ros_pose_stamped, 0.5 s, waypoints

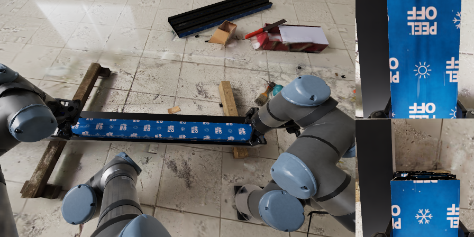R 270 -274 196, 0 1 -100, -100 0 0, 71. L 272 428 208, -1 1 -100, -100 0 1, 71. Camera 72 11 774, 41 1 -91, 3 -100 0
right_pose: {position: {x: 0.2696, y: -0.2738, z: 0.1959}, orientation: {x: -0.706, y: 0.708, z: 0.003, w: 0.001}}
right_gripper: {position: 0.0711}
left_pose: {position: {x: 0.2715, y: 0.4282, z: 0.2077}, orientation: {x: -0.708, y: 0.706, z: 0.006, w: 0.002}}
left_gripper: {position: 0.0710}

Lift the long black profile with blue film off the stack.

right_pose: {position: {x: 0.2696, y: -0.2738, z: 0.1899}, orientation: {x: -0.702, y: 0.712, z: 0.007, w: 0.004}}
right_gripper: {position: 0.0820}
left_pose: {position: {x: 0.2715, y: 0.4282, z: 0.2017}, orientation: {x: -0.703, y: 0.711, z: 0.006, w: 0.003}}
left_gripper: {position: 0.0820}
